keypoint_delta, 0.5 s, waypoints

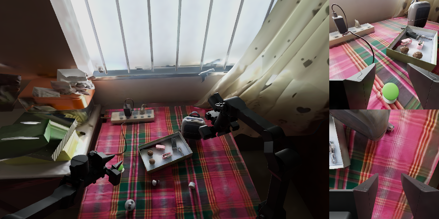R 248 708 517, -4 99 12, 94 0 33, 35. L -224 729 401, 55 39 74, 80 -1 -60, 48. Camera 830, 0 71 71, 100 0 0

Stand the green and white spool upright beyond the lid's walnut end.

done
